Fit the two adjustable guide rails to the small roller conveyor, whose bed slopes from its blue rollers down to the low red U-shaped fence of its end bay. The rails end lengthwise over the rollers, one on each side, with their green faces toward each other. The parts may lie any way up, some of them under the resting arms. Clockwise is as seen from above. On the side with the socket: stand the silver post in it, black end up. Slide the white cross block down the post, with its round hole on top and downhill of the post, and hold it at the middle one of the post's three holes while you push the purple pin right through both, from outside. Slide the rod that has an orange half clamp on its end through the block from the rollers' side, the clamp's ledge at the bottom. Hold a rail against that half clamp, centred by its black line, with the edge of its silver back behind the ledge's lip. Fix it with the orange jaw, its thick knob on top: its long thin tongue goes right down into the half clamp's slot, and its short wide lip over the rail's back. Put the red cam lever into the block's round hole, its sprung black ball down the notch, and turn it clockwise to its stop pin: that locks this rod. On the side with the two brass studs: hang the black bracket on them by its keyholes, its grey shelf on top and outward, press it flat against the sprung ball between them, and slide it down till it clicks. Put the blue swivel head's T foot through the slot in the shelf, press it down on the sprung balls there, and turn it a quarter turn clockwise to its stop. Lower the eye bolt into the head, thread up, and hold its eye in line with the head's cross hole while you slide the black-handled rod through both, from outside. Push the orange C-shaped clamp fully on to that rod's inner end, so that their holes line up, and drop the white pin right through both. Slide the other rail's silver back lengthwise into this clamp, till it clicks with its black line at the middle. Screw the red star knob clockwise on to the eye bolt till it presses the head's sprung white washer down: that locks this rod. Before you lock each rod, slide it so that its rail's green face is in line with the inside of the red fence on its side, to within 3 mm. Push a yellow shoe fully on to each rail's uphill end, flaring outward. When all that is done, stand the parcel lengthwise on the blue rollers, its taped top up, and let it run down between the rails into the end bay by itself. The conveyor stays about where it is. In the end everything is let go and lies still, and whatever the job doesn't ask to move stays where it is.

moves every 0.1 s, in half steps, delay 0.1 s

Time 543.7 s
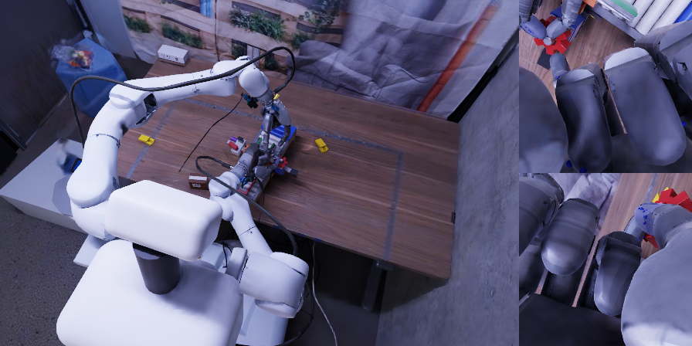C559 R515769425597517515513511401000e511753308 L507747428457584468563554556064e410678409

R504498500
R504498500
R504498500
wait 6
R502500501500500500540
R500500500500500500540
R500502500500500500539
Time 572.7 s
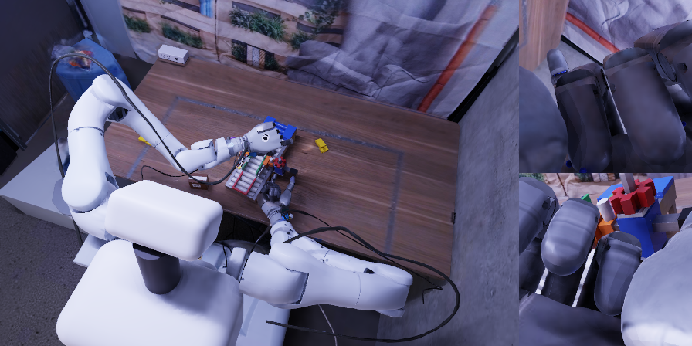C559 R518775410530471591578452459064e575712298 L515745425526570567576442531054e395670408

L504510489483472493500
L507508488486476492500
L506504490488482493500
L506506490491486495500
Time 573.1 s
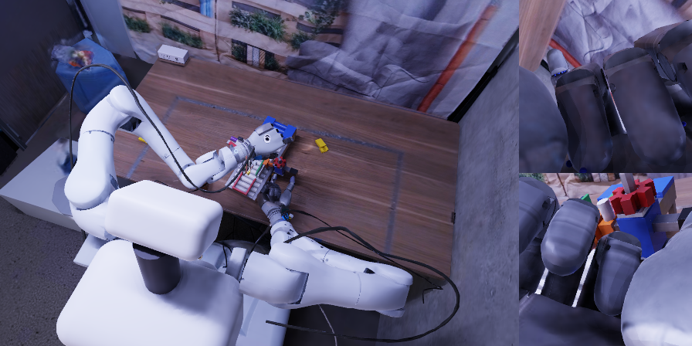C559 R518775410530471591578452459064e575712298 L515747424516576563562443553054e403681408

L505502496491486495500
L498512499488484498500
L495512504488480498500
L499508502489480496500e497580477
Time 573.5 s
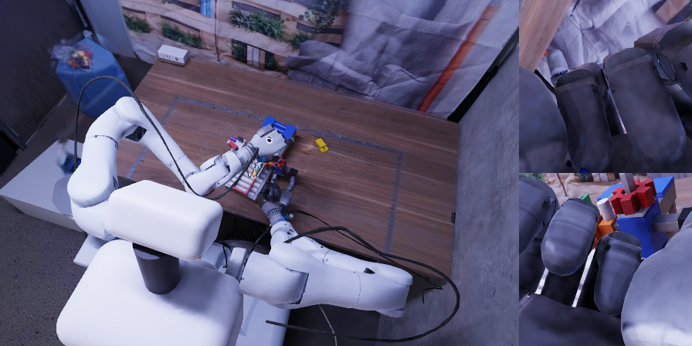C559 R518775410530471591578452459064e575712298 L516747423511579560556445562054e404692407

L499516502486476497500
L497518501484474496500
L504514498482474495500e521572471
L504514498481474496500
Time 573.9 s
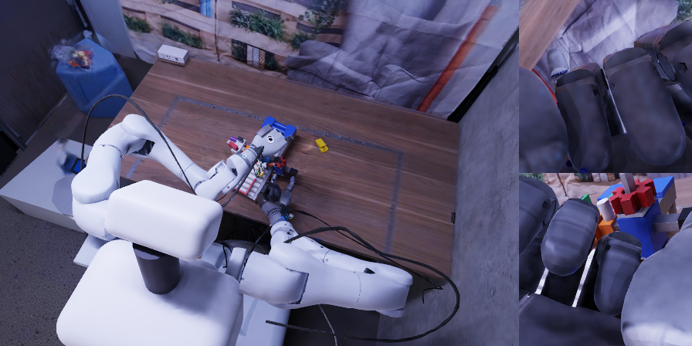C559 R518775410530471591578452459064e575712298 L515749423504584554543450575054e406705402

L503516499480472495500
L505512499480472495500e517598438
L505512499481476496500e500630408
L497520498481476496500
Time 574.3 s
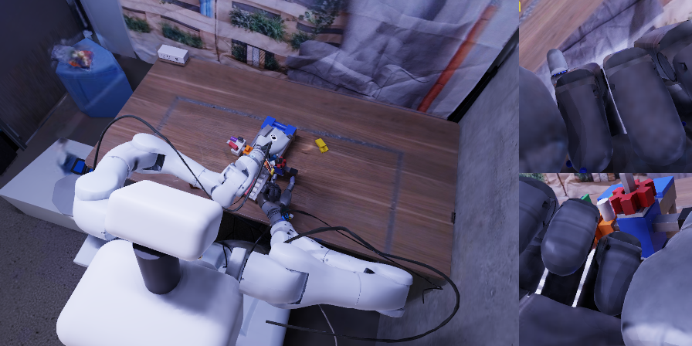C559 R518775410530471591578452459065e575712298 L516751423496589545529458586054e411720393

L494524499479472497500
L498524496474468497500e553614342
L496530495471464495500
L496534495469464494500
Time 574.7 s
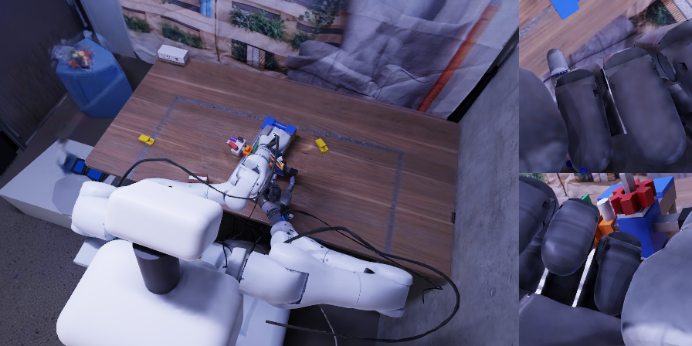C559 R518775410530471591578452459065e575712298 L516753424489594533511468594054e417741370

L499532495477474496500e570524390
L499528495483482497500e546510423
L498524496488488498500
L498518499492490498500
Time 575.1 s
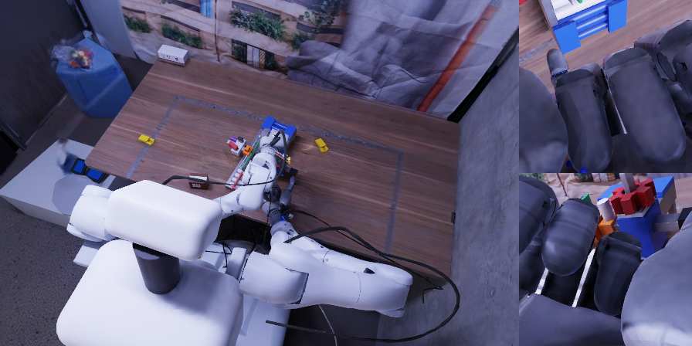C559 R518775410530471591578452459065e575712298 L516758423487597519495480598054e429747350

L498514503494490499500e528498454
L499516502494490499500e532496447
L499516497492492498500
L497510498496496500500
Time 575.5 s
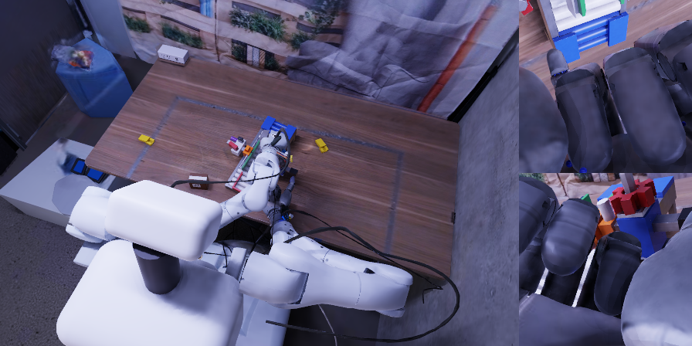C559 R518775410530471591578452459065e575712298 L516760424487598515489483598054e434746344

Le506498490
Le505500491
hold
hold
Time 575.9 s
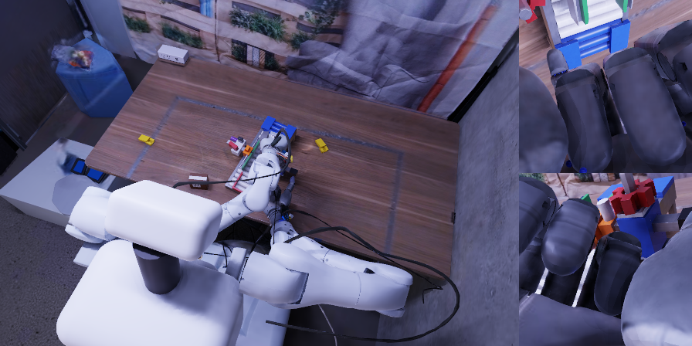C559 R518775410530471591578452459065e575712298 L515762423486598513488486598054e435746341

L500498504
hold
hold
hold
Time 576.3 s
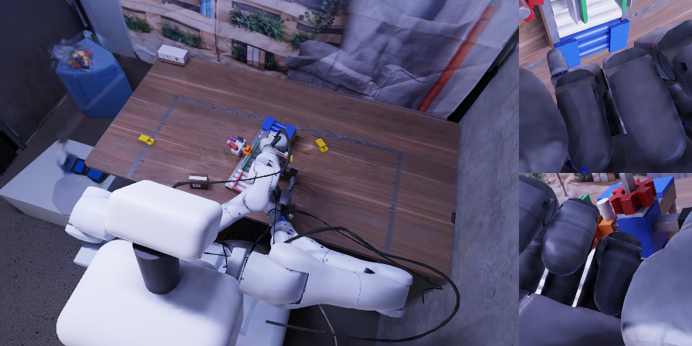C559 R518775410530471591578452459065e575712298 L515762423486598513488485598054e435746341

L498512503
L496522502
L495528501497498501500
L495524501e503502479
L496518502e503502479
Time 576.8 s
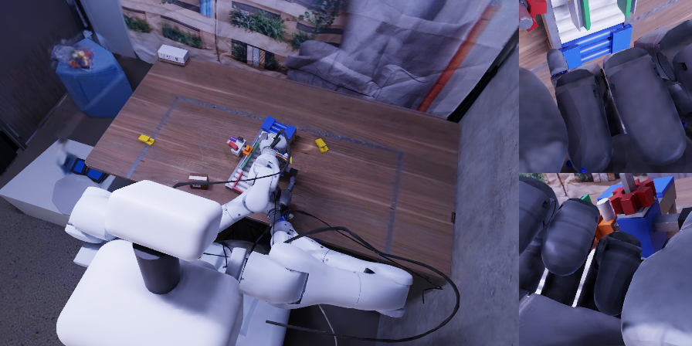C559 R518775410530471591578452459065e575712298 L515765424487598513487486598054e435746341

L497520498
L496520500
L497518501
L495514501
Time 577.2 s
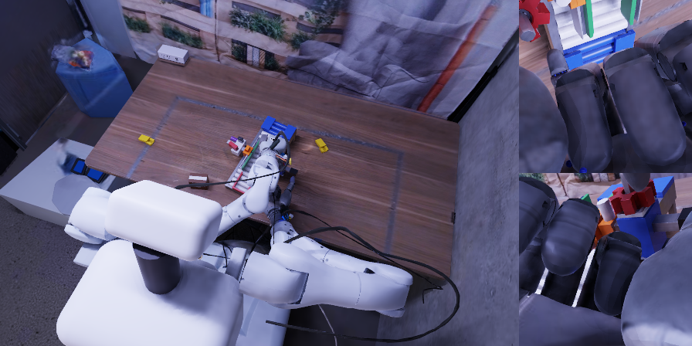C559 R518775410530471591578452459065e575712298 L515768424487598512487486598054e435747338

L496510500
L497504501
hold
hold
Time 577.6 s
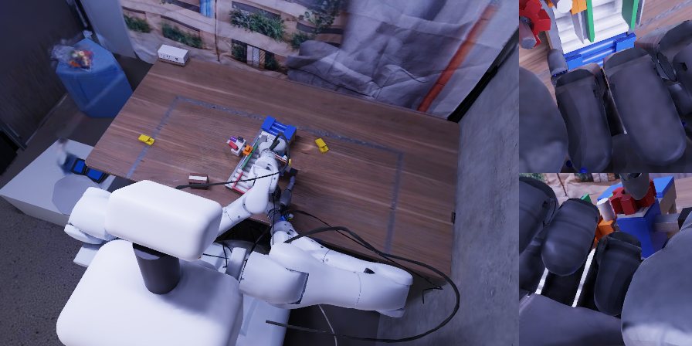C559 R518775410530471591578452459065e575712298 L514769424486598512487486598054e435747338

L485486503
L471468506
L455446514
L449434517
L484418516e524488498
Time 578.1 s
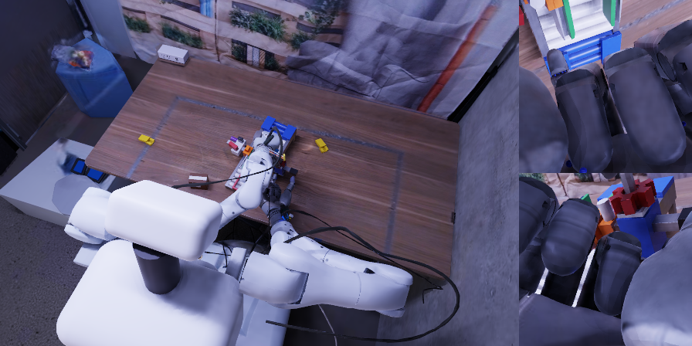C559 R518775410530471591578452459065e575712298 L509762425486598511487487598054e433747339

L521410512e559472497
L558432499
L568456497
L572470495
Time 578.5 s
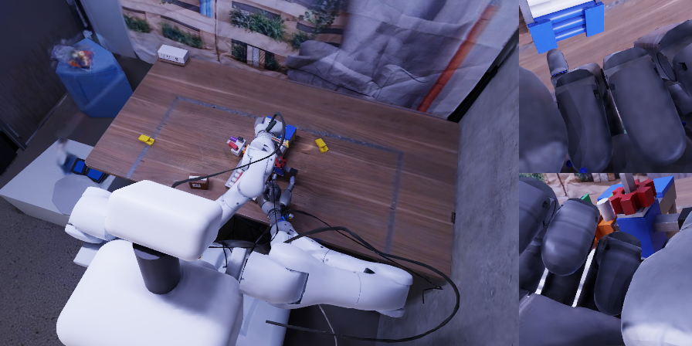C559 R518775410530471591578452459065e575712298 L513748427486598512487486598054e441743340

L573466498504500498500
L571460501509500496500
L569458505511502497500
L572442516518504497500
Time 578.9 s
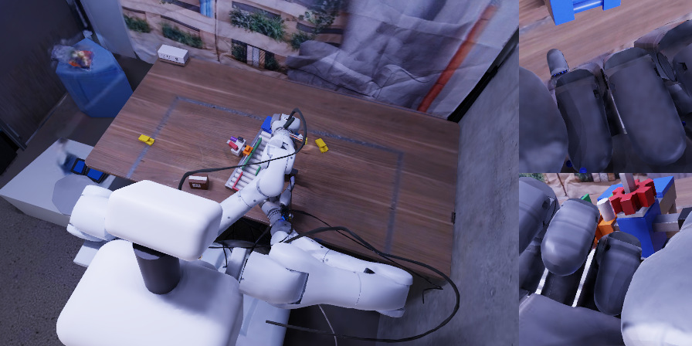C559 R518775410530471591578452459065e575712298 L526743427488598515486484598054e449736345

L576426527526504494500
L570414535534504492500
L558412540539504492500
L546424536540506491500
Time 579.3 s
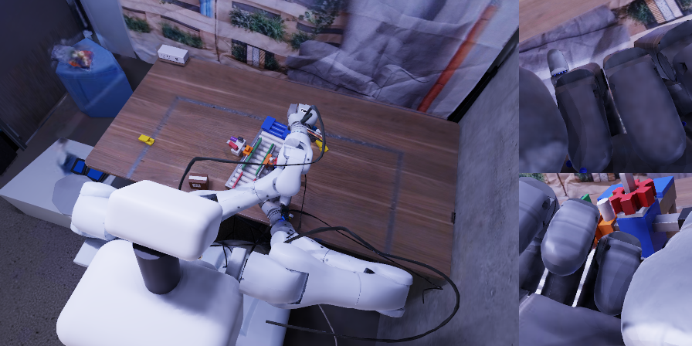C559 R518775410530471591578452459065e575712298 L538732432492595529487470595054e454729355

L539434532538506490500
L529452526535506488500
L521464519533506487500
L507482508532508484500e470516524
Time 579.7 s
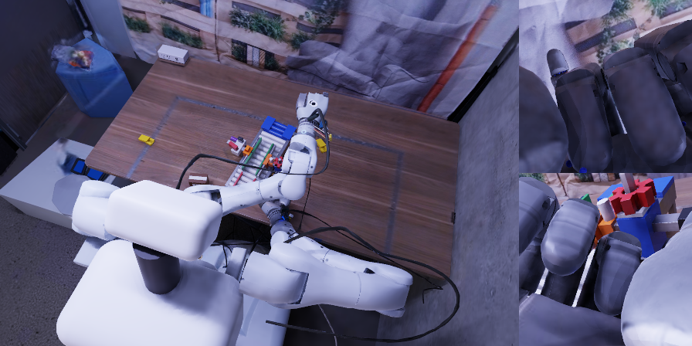C559 R518775410530471591578452459065e575712298 L547717439503583556486445582054e454727359

L499494502531510481500e459528523
L472510493520510477500
L452526479504512472500
L439544474488510472500
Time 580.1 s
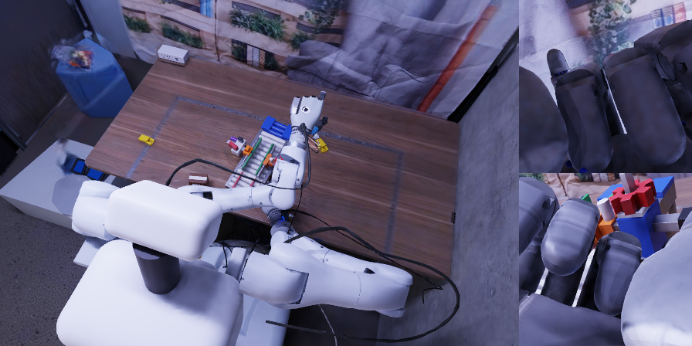C559 R518775410530471591578452459065e575712298 L545715439520571567482435574054e446733361

L435548472481508477500e429564455
L455534479483506486500e452550447
L455546479478504485500
L454552476475504483500
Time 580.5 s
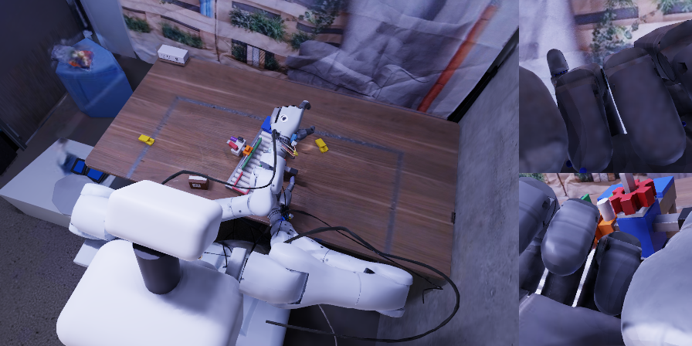C559 R518775410530471591578452459065e575712298 L536722434535574558477447581054e433743355

L460542477479502488500
L466544476481502489500e468528436
L467554470476504486500e466530423
L467558472475504488500
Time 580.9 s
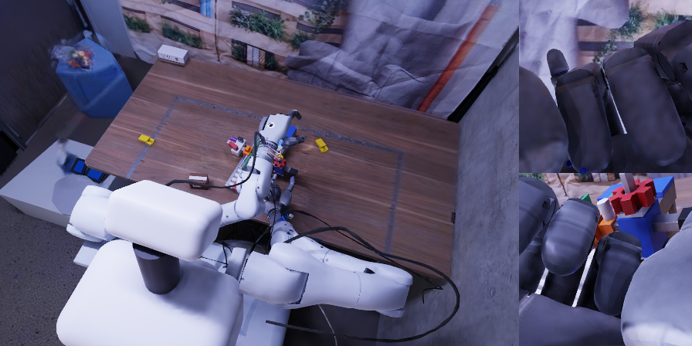C559 R518775410530471591578452459065e575712298 L529730429543577546475461589054e426748348

L468556475478502490500
L469558473479502488500e465516443
L472560472478502490500e468514438
L471566479480502491500
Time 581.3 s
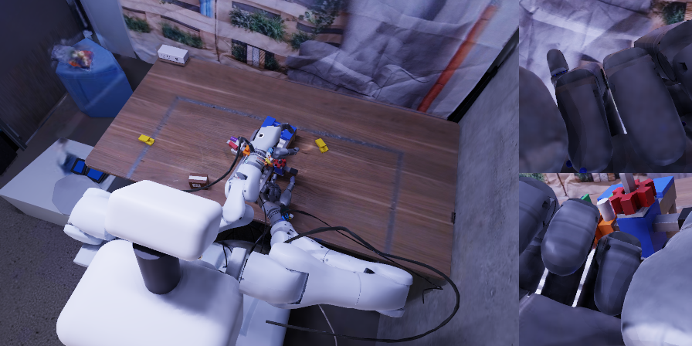C559 R518775410530471591578452459065e575712298 L524741424551580532475478594054e420752337

L470570488483502493500
L468572491487500495500
L469570501490500497500
L475566507
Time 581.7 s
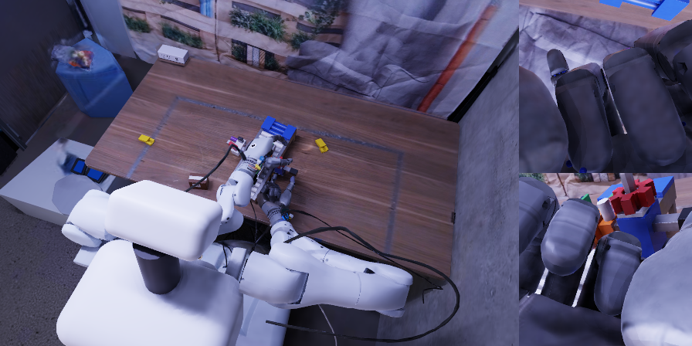C559 R518775410530471591578452459065e575712298 L519754421556579523476490596054e413754330

L477556512
L483546506497500501500
L487536506
L489530507
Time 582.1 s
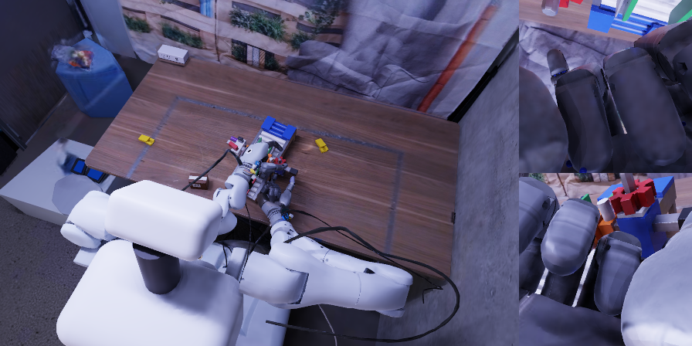C559 R518775410530471591578452459065e575712298 L516763423557579521476492597054e409754327

L492524507
L493520505
L494518503
L494518503
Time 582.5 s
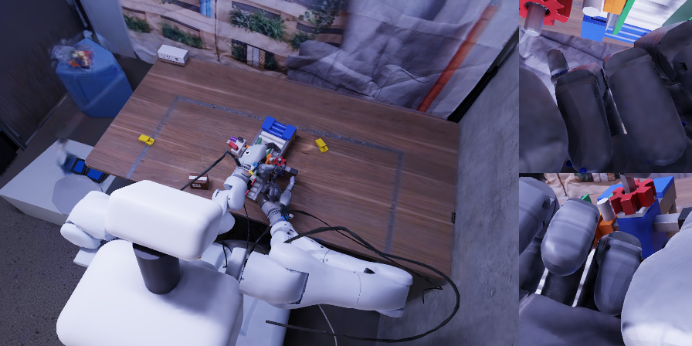C559 R518775410530471591578452459065e575712298 L515768424557580521476492597054e407754326

L494518503
L495516504
L496510502
L498504499
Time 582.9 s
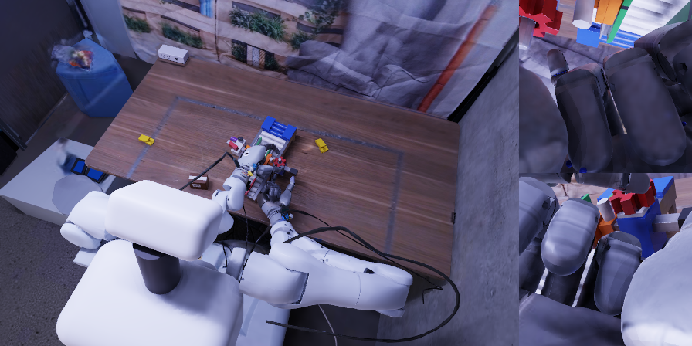C559 R518775410530471591578452459065e575712298 L514770425557580521476492597054e407754326

hold
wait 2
L502480501503502502500
L505460503506504506500
L510436506509506508500
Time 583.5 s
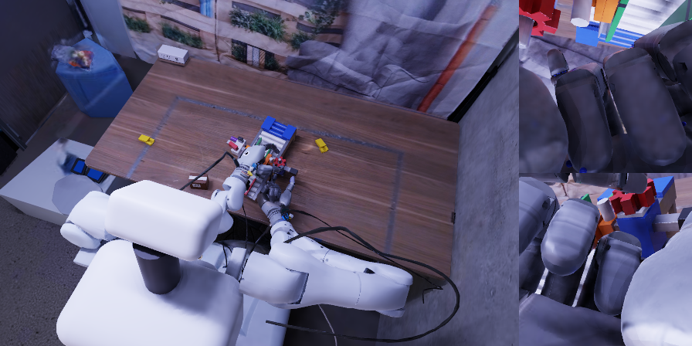C559 R518775410530471591578452459065e575712298 L513770425556580521476492597054e406754326

L513422505511508509500
L517406507515510511500
L520394509516512512500
L518416508516508509500
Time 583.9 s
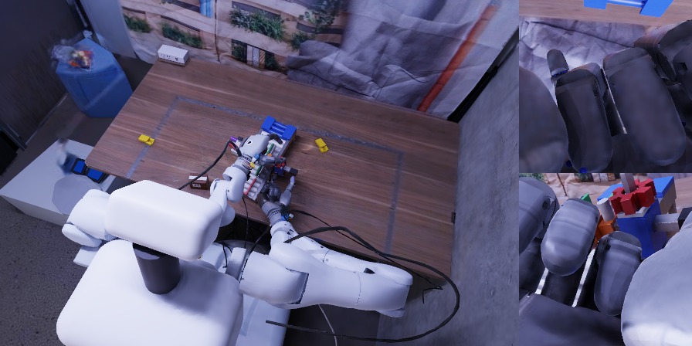C559 R518775410530471591578452459065e575712298 L515754426550583524483482597054e407754335

L513444505513504505500
L504508498499498497500
L494552494492494491500
L487574490488492489500
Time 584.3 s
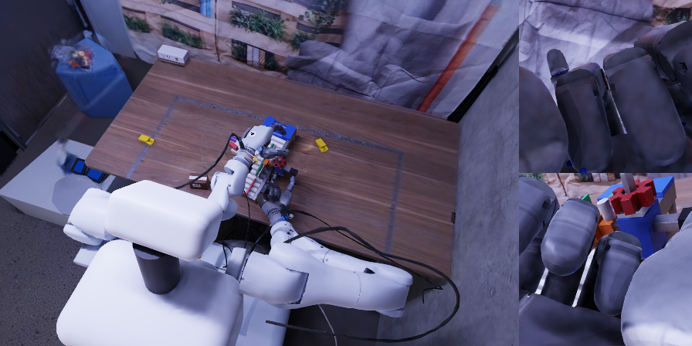C559 R518775410530471591578452459065e575712298 L517747427550582529484476596054e408754340

L487572490487494490500
L490564494489494491500
L490554497492494493500
L493542496493496496500
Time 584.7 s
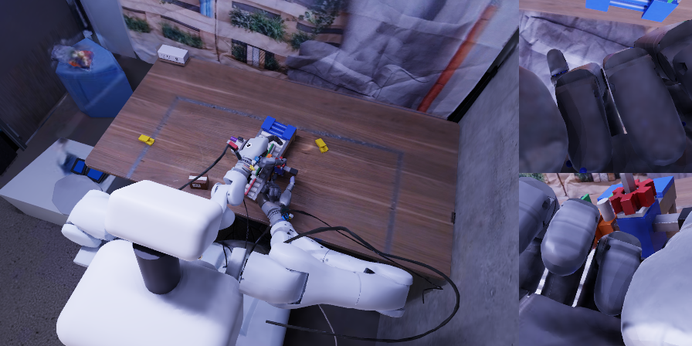C559 R518775410530471591578452459065e575712298 L515760426555580525478485596054e406754332

L495534497495498497500
L496526500497498498500
L494524499497498498500
L497520498
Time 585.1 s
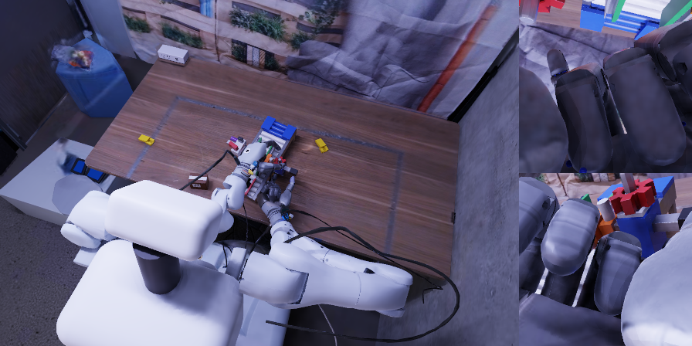C559 R518775410530471591578452459065e575712298 L514766425556579523477488596054e406754328

L498518499497498498500
L498516499
L499516497498498496500
L498516499
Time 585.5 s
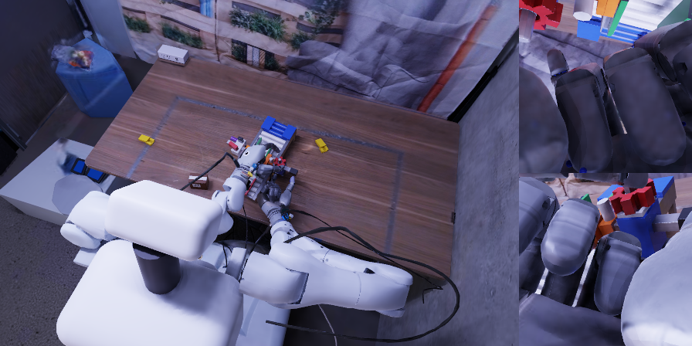C559 R518775410530471591578452459065e575712298 L514769425557579523475490596054e406754327

L498512499
hold
hold
hold
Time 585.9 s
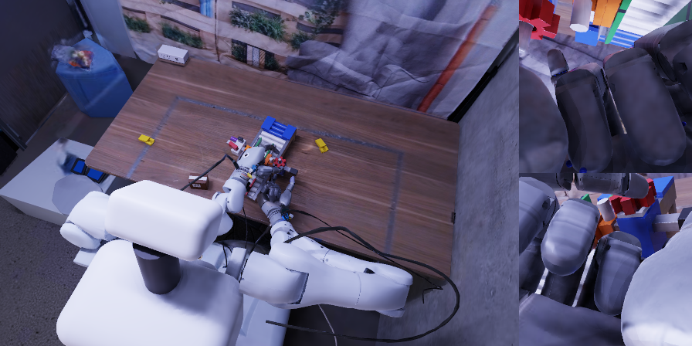C559 R518775410530471591578452459065e575712298 L513771425558579523475491596054e406754326

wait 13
L499500497
L499500497
L500498500
hold
hold
hold
hold
hold
hold
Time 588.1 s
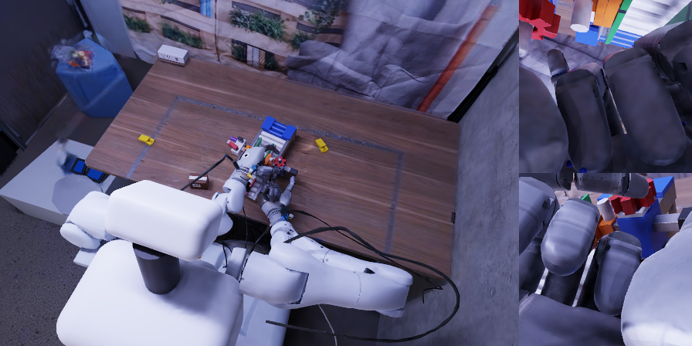C559 R518775410530471591578452459065e575712298 L514771425558578523475491596054e406754325

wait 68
L502508501
L503516502
L503518502
L501514503
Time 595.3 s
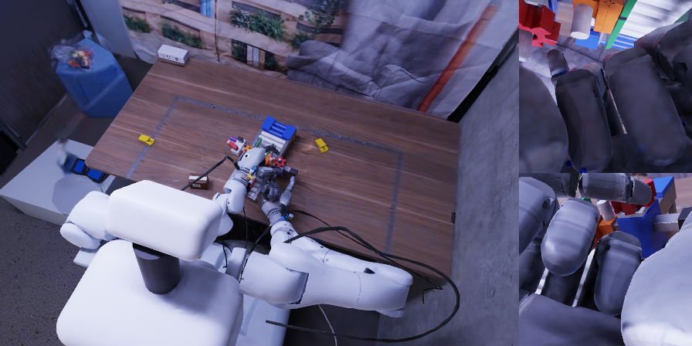C559 R518775410530471591578452459065e575712298 L514773425558579522475491596054e406754325

L501508503
hold
L503500502498500499484
L505498503498500499484
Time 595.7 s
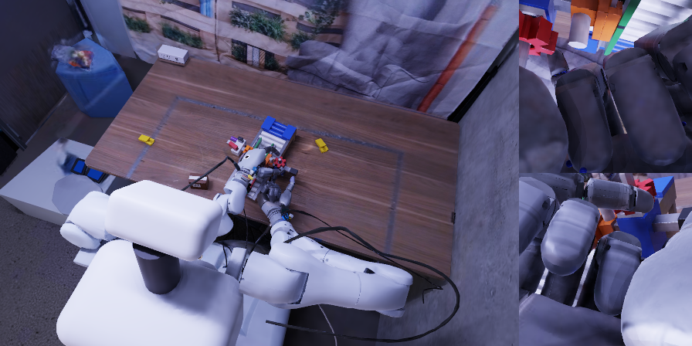C559 R518775410530471591578452459065e575712298 L514774425558579522475491596051e406754325

L505498503500500500460
L502500501500498500462
L500502500500498500469
L500500500500500500469
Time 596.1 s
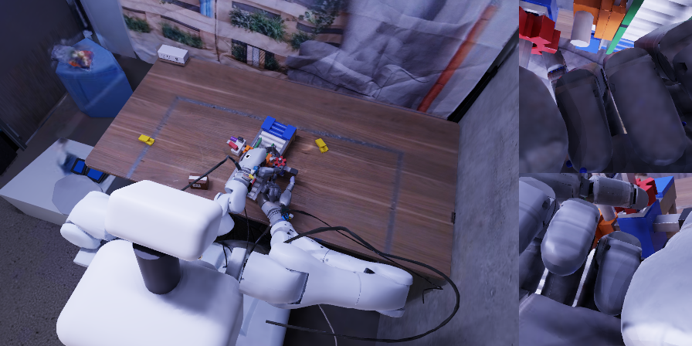C559 R518775410530471591578452459065e575712298 L515774425558579522475491596034e407754326

L500500500500500500469
L500502500502516501490
L499500502503530502490
L495500504504538505490
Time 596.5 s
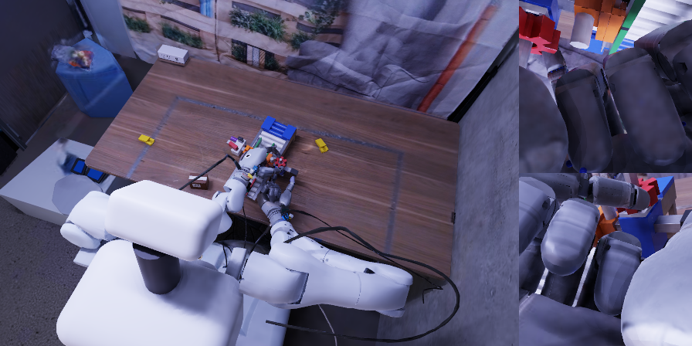C559 R518775410530471591578452459065e575712298 L515774425559579519481491598034e404754328

L495500504504538505490
L497500505504538505490
L497502505504538505490
L497502505504538505490
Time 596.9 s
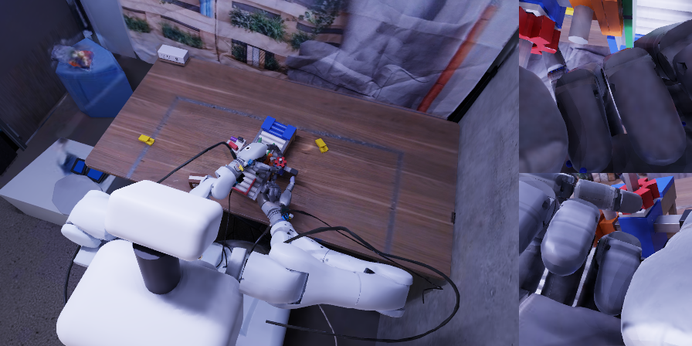C559 R518775410530471591578452459065e575712298 L515774425560580504508489599034e392753339

L497502505505538507490
L497502505505540507490
L497502505504538505490
L497502505504538505490
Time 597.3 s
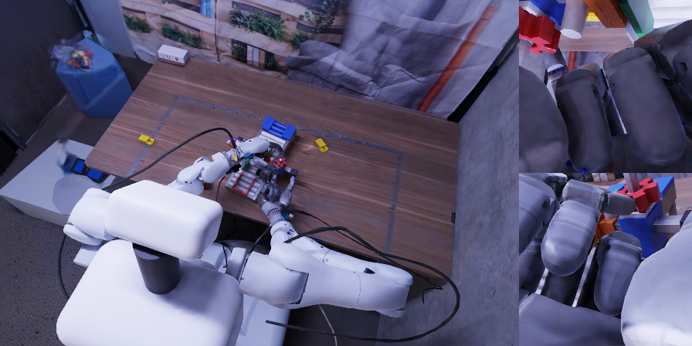C559 R518775410530471591578452459065e575712298 L515774425557582490535487593034e385748353

L499502506504538505490
L499502506504538505490
L501502505504538505490
L501502505505538507490
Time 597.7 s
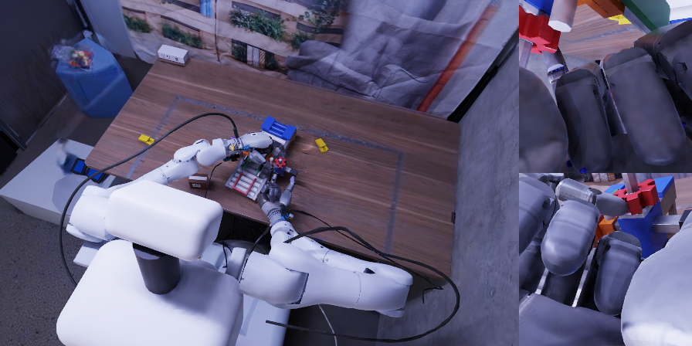C559 R518775410530471591578452459065e575712298 L515774426551583477558486580034e386742367

L501502505505538507490
L503502506504538505490
L504502505504538505490
L504502505503538506490
